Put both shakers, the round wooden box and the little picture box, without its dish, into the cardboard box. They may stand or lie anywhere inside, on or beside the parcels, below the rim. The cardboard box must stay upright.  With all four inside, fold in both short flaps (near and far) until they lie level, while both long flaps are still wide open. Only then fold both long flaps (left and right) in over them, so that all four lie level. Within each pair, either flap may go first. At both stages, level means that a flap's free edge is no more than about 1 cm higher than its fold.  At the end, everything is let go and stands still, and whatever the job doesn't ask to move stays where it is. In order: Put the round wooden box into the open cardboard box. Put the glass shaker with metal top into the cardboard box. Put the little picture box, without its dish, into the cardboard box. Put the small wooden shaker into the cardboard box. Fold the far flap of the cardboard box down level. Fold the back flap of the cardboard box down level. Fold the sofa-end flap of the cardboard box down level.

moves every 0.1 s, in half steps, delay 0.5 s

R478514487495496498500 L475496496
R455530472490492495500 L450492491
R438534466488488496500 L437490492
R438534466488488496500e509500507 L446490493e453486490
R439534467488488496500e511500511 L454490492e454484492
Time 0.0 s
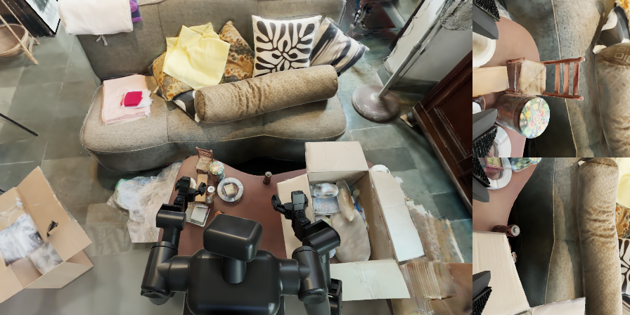C563 R558788349489558581599500514083e581776230 L443824378513559579598502482082e427782245

R463526480490492497500 L466494494
R458528479491492499500 L468496495
R450534476490492497500e499504513 L464494494
R437542468486490497500e495506521 L450492493
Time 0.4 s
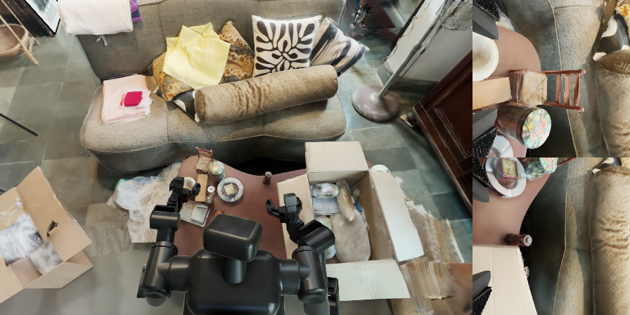C563 R548794342486564575598498520083e580777231 L434822376513559579598502482082e422781244

R456528480490492497500 L466496494
R458530486492492496500 L466498494
R451538484490492495500 L462496491e473486491
R437546479486488497500 L450496491e471484490
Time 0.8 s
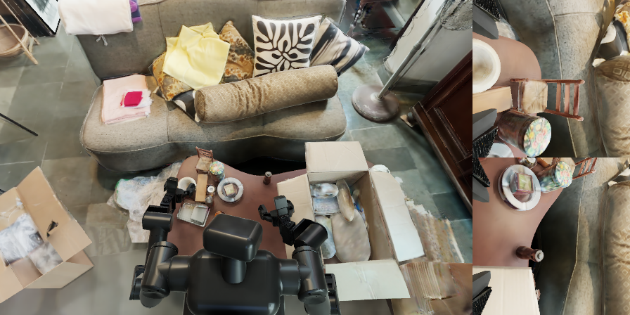C563 R539800337484570570597497525083e580778233 L427821375513559580598502482082e417779243

R455530487491492499500e510502526 L463498493
R458532490493492498500e518500530 L483502496
R455544493492492495500
R439550491488490496500
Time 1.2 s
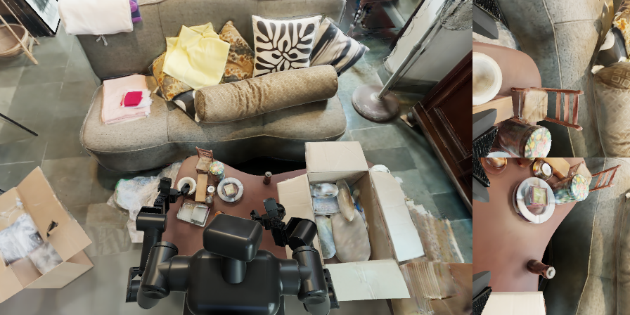C563 R530807334482575564595496531083e579779236 L420819374514559579598502482082e413777242

R457534493491494499500e502504533
R460536496493494498500e514500537
R458546501492492495500
R441552497490490495500
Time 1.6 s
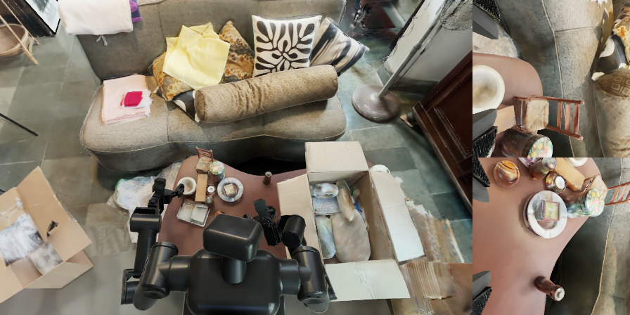C563 R521814332481579558593496536083e578780242 L416819374513559580598503482082e410776241

R461534500492494496500e500500540
R461536498493494498500e509498546
R457546505492492496500
R442554498490490495500
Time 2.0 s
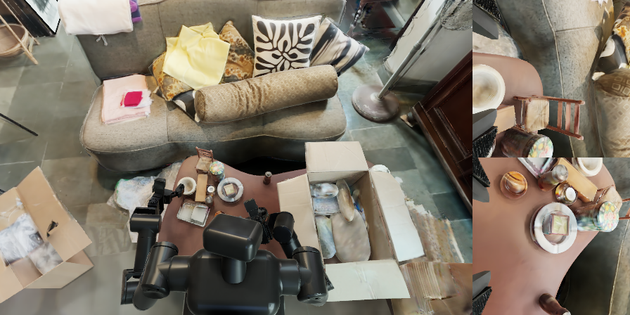C563 R511822331479583552591497541083e576781248 L416819373513559579598502482082e410776241

R462536501492494496500
R461536500492494496500e499494548
R454544502492494496500e497492559
R451550501492492495500
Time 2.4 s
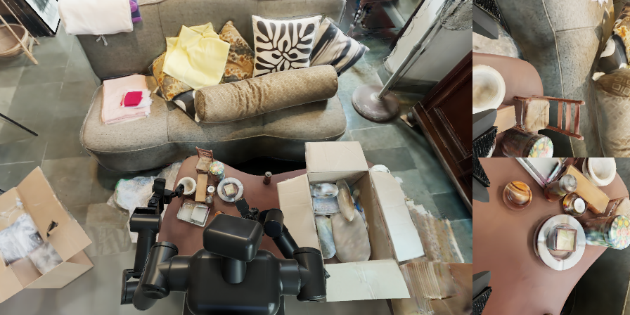C563 R503830331479586546589498545083e574782256 L416819373513559579598502482082e410776241

R463536499492494496500
R470530500495494498500e489492538
R474530504495496498500e497490542
R475528503495496498500
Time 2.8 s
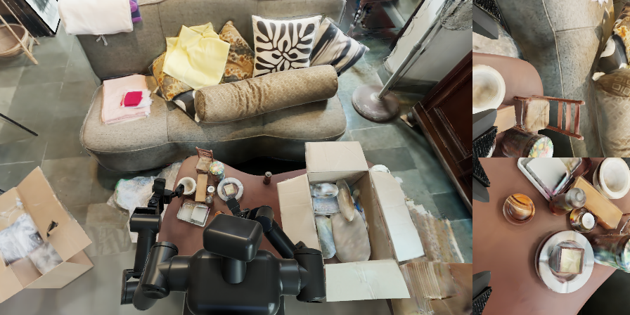C563 R494838331479589541587499549083e569782264 L416819373513559579598502482082e410776241

R478522500497496497500
R483518500
R485514499497498499500e496492525
R489512500e502490527
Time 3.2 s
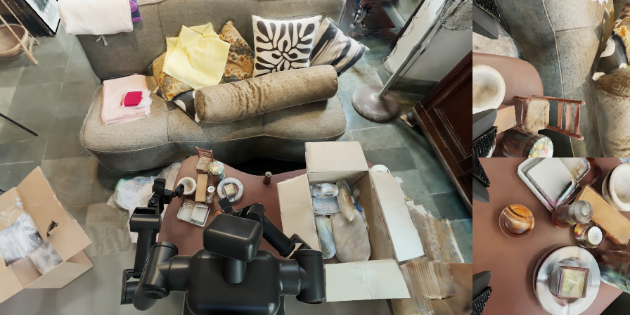C563 R487845331479591536585500552083e566781271 L416819373513559579598502482082e410776241

R493510505499498498500
R492512501
R489510500497498499500
R492508501
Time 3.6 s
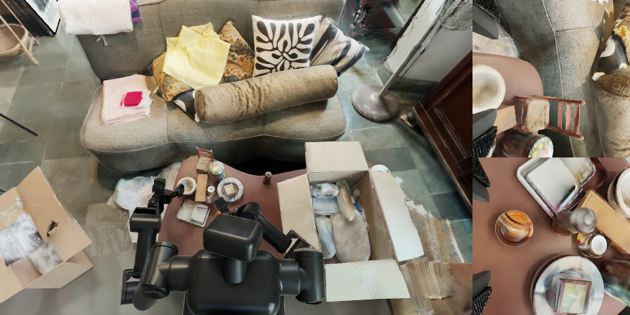C563 R482849331478592533584501554083e564780275 L416819373513559579598502482082e410776241

R496504501e503492518
Re507494514
R503502503
hold
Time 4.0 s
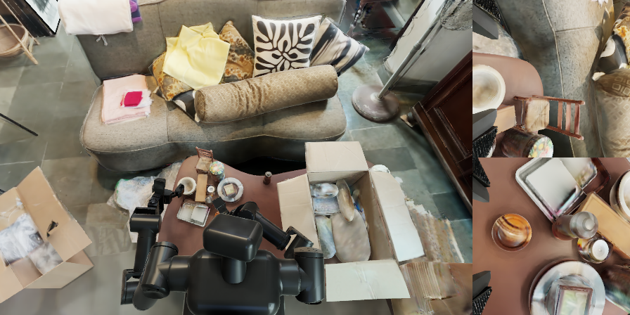C563 R481851331479592532584500554083e564779279 L416819373513559579598502482082e410776241

hold
hold
hold
R495520504
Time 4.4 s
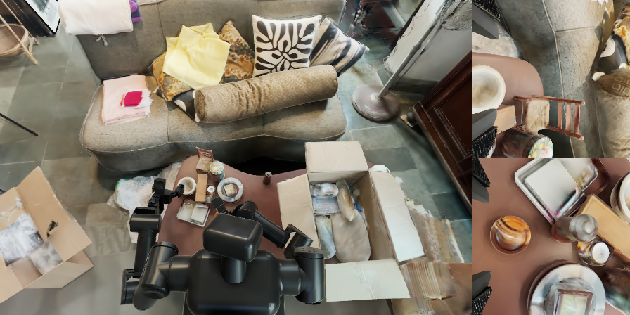C563 R480851331479593531584500555083e563778280 L416819373513559579598502482082e410776241

R489540511
R489556515
R487562518
R489558517499498498500e476488528
R490552514e476488528
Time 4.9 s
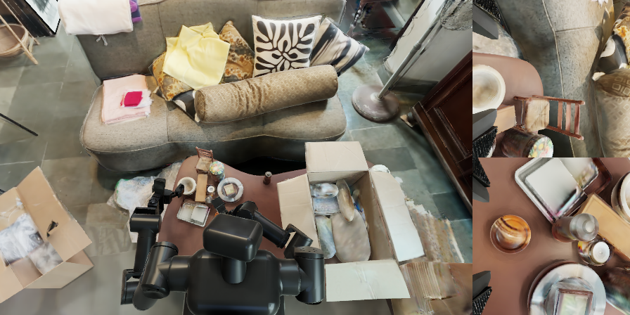C563 R480852332479593532584500555083e563778281 L416819373513559579598502482082e410776241

R497538514
R499528509
R500514504499500498468
R499504503499500498468
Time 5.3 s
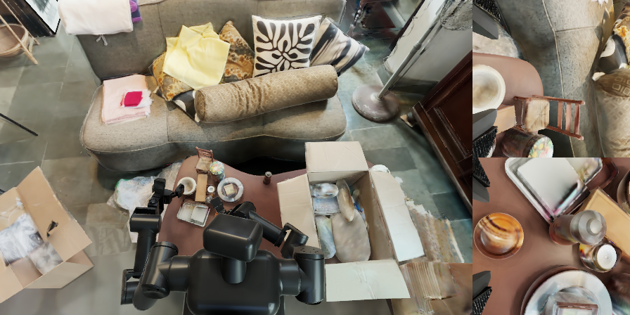C563 R476864335479593531583501555083e559777284 L416819373513559579598502482082e410776241

R498500501500500500472
R500500500500500500483
R502502499500500500484
R502500499500500500484
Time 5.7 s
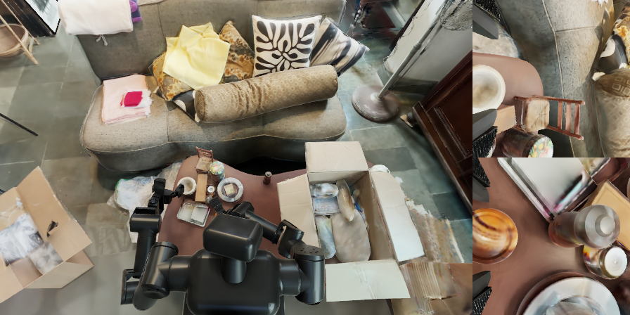C563 R476870337479593531583500555080e556776286 L416819373513559579598502482082e410776241

R500500500500500500484
R499476498
R500452500
R495422504
R495404504
R493394505e518492515
R495394504e515490518
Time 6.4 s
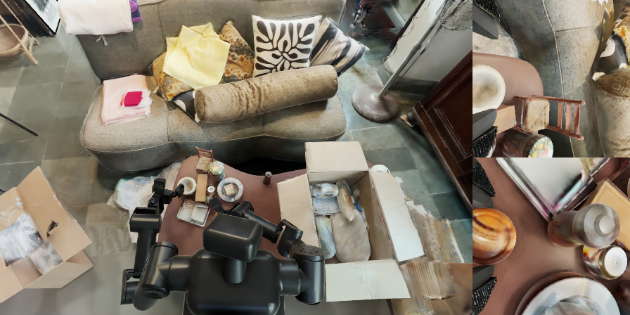C563 R476869337480593531583499556068e556776287 L416819373513559579598502482082e410776241

R498434511
R497474510
hold
hold
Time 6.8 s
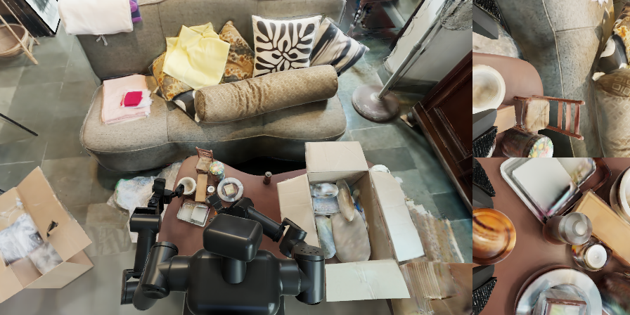C563 R476852336480593530583500555068e559775288 L416819373513559579598502482082e410776241

hold
hold
hold
hold
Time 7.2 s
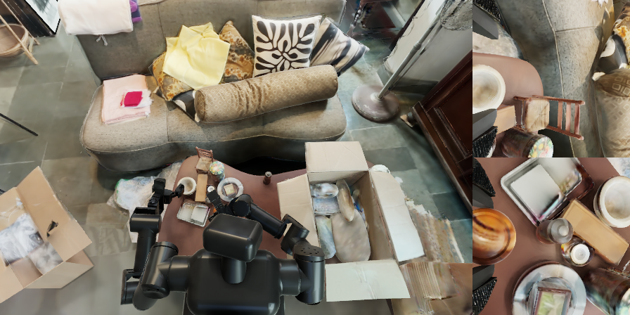C563 R476843337480593531583500556068e562775289 L416819373513559579598502482082e410776241

hold
R525484499500502500490
R550468496500506500490
R576450497503510501490
R585440494503510503490
R593436497503510501490e587488480
R593434497503510501490e588478484
R594432501505512502490
R596434498503512503490
R594436495503510501490
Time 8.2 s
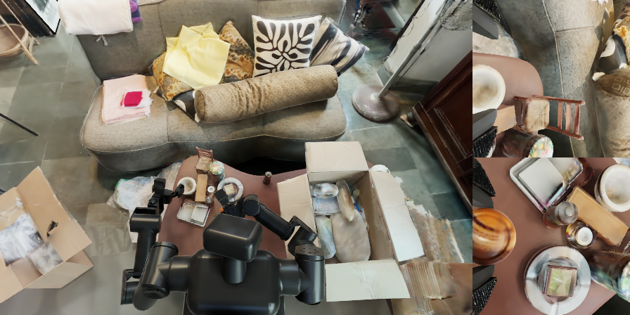C563 R490835336481593532586500551068e572774286 L416819373513559579598502482082e410776241

R597436498504512500490e598440487
R582446497503510501490e592434489
R570456499503506501490
R559460497503506501490
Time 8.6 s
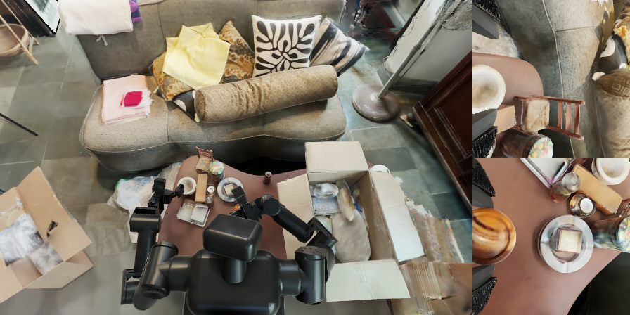C563 R509822335483592534590500544068e590769282 L416819373513559579598502482082e410776241

R542474499502506499490
R542476497501504502490e547448489
R553472493501506502490e559428482
R570466497503506497490
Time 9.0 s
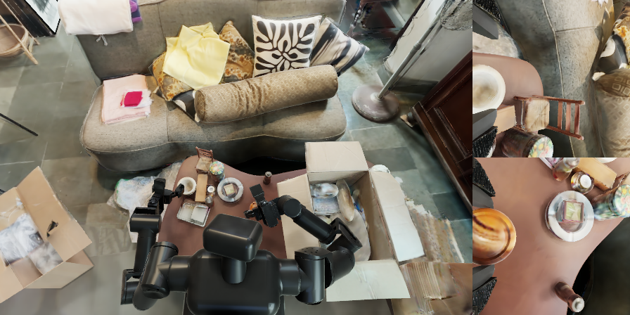C563 R527811334484592537592500539068e606759278 L416819373513559579598502482082e410776241

R539476496
R544478498502504499490
R553474493501506502490
R569470496502508499490
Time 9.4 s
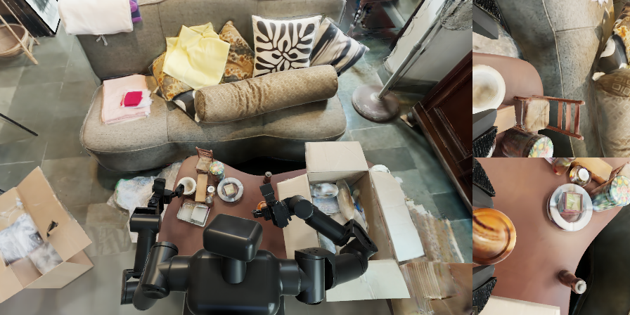C563 R538806333486592538594500535068e616749274 L416819373513559579598502482082e410776241

R544480496
R545480496500504500490
R554476490499504503490
R573470496502506499490
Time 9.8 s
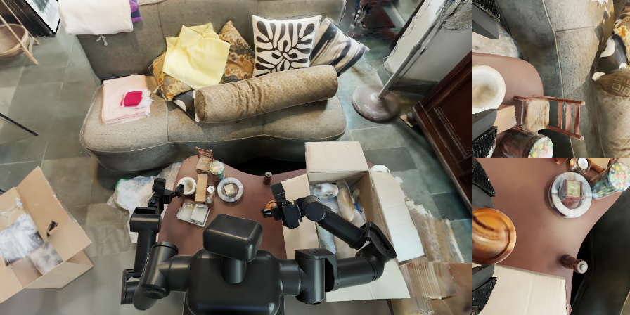C563 R548800332487591539595500532068e624736269 L416819373513559579598502482082e410776241

R547482495
R548484492501504497490
R555482488500504500490
R574474493501506497490
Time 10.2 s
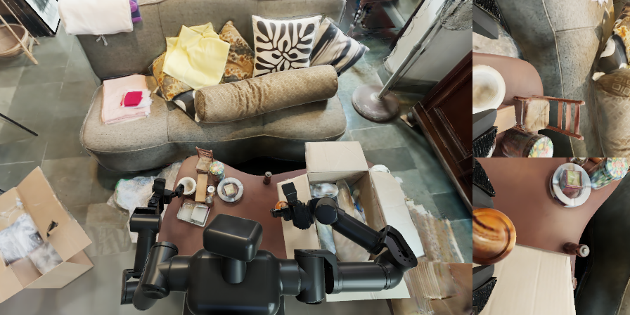C563 R558795331487591539596501529068e630717262 L416819373513559579598502482082e410776241

R548484492
R550488492502506499490
R559488486501506502490
R575484485500508500490
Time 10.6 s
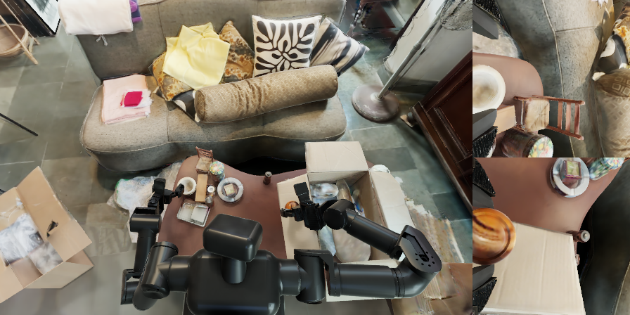C563 R569791329488591540596500527068e629692256 L416819373513559579598502482082e410776241

R553490493501506497490
R552494491499506498490
R560496484
R580494481497506497490
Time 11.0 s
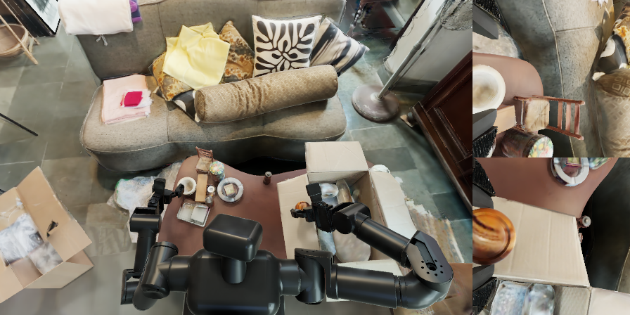C563 R580788327489591541597501525068e625678249 L416819373513559579598502482082e410776241

R555496486497506499490
R552500485497504499490
R562504477496502500490
R577504473495506498490
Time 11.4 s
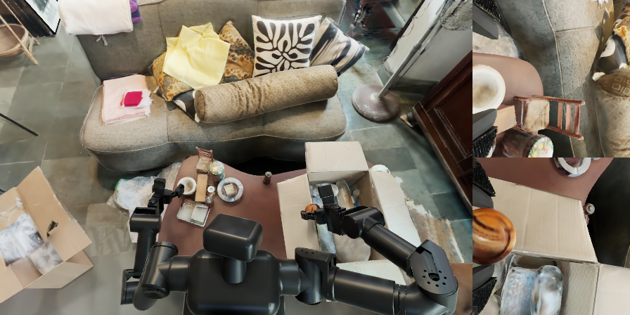C563 R591786324490591540597501522068e621671242 L416819373513559579598502482082e410776241

R553504482497506499490
R551504483497504499490
R560506478496504500490
R577504473495506498490
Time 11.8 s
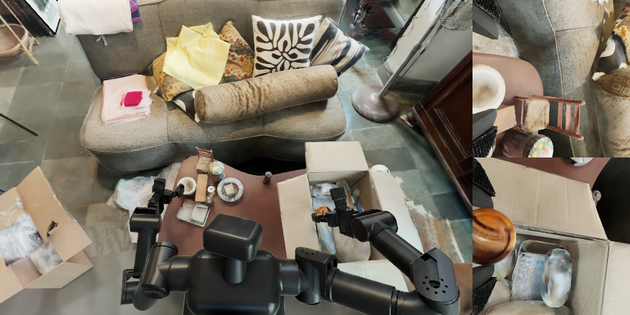C563 R602786320491592538598501521068e618667238 L416819373513559579598502482082e410776241

R552504480
R552504480
R561506475497504499490
R577508471495506498490
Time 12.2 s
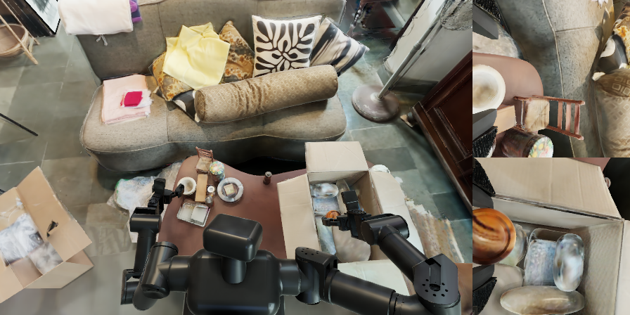C563 R613787316493593535598501518068e616666235 L416819373513559579598502482082e410776241

R551506481
R549512477496504500490
R555518471496506500490
R572522464493508498490
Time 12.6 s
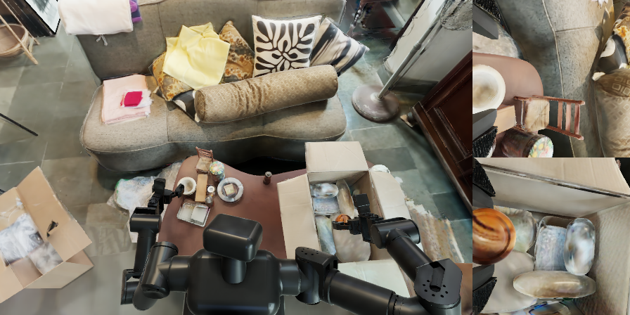C563 R624788311494594533599501516068e616666234 L416819373513559579598502482082e410776241

R547516476496504500490
R535530474495504498490
R532546467493506498490
R538558458489506500490
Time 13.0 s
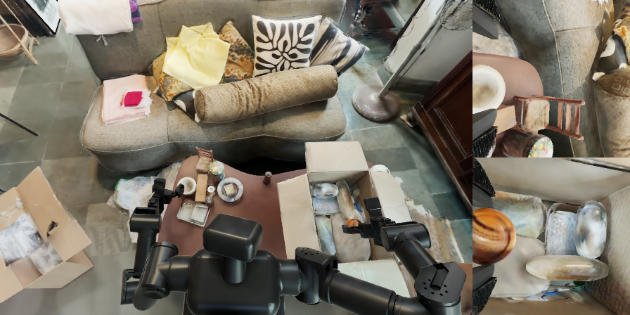C563 R634789306495595531599501514068e616666234 L416819373513559579598502482082e410776241

R526536473493504498490
R513542478495504498490
R506558476493506498490
R501574468490506502490
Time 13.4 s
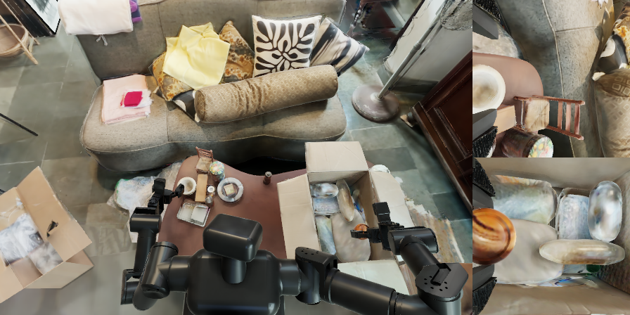C563 R642796301497596527599501510068e618669235 L416819373513559579598502482082e410776241

R502548478494504500490
R505548485
R505562492
R501576487
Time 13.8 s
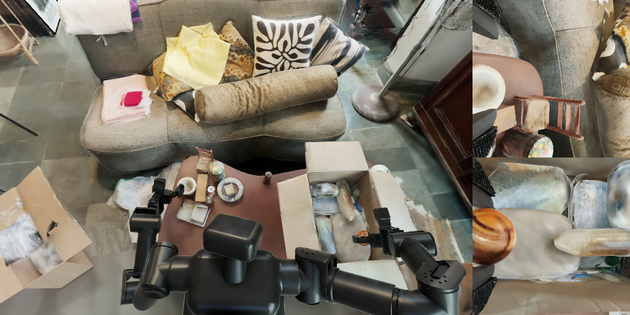C563 R645805296498597522600500507068e622674238 L416819373513559579598502482082e410776241

R504550488
R505542492
R507542495
R500544496
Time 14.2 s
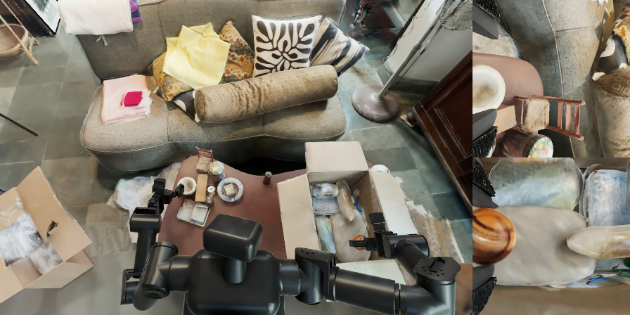C563 R645817294499598520600500506068e625680241 L416819373513559579598502482082e410776241

R505534496
R505528496
R505522496
R504518494
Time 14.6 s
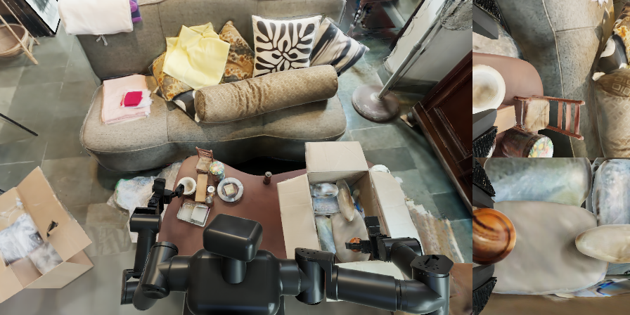C563 R645826293498598520600501506068e628688244 L416819373513559579598502482082e410776241

R505516496
R505516496
R503516497
R503516497
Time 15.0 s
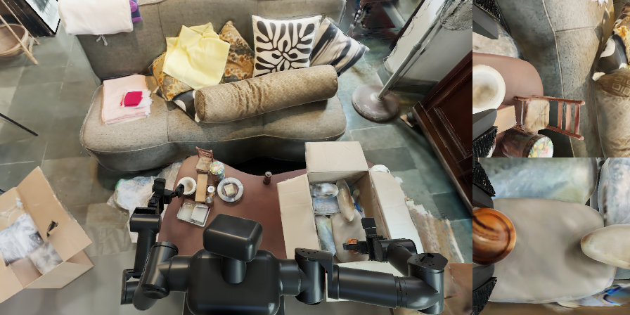C563 R645832293498598520600501505068e630692246 L416819373513559579598502482082e410776241

R502510495
R505504496499500498516
R505502496499500498516
R503502497500500500514
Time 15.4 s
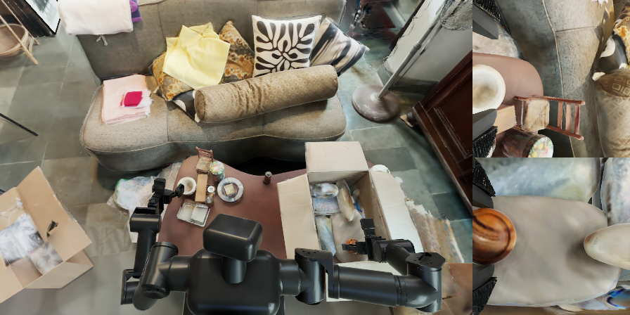C563 R645835293498598520600500505068e630695247 L416819373513559579598502482082e410776241

R503502497500500500508
R502502495
R500502496
hold
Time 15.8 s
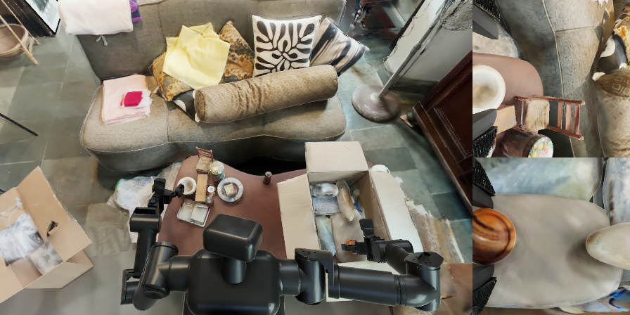C563 R646836293499598520600500505075e630696247 L416819373513559579598502482082e410776241

hold
hold
hold
hold
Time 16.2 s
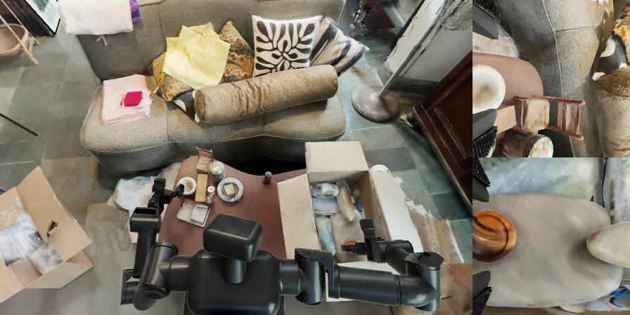C563 R646836292499598520600500505083e630694246 L416819373513559579598502482082e410776241

hold
R500470500
R500442500
R501406508
R495390515
R497382531507496502500
R494386541513492501500
R484390549516490503500
R474392550516488503500
